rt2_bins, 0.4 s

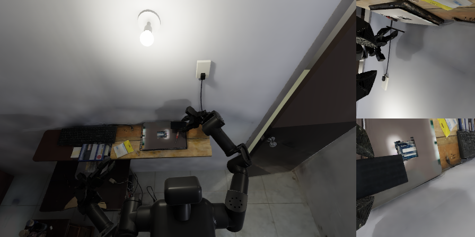R 610 -16 85, 23 68 -69, 95 -30 2, 67. L 332 403 160, 75 -63 18, 2 30 96, 41. Camera -91 2 1206, 56 0 -83, -3 -100 -2

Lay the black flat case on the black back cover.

0 87 199 125 123 133 145 185 128 128 128 128 128 128 143
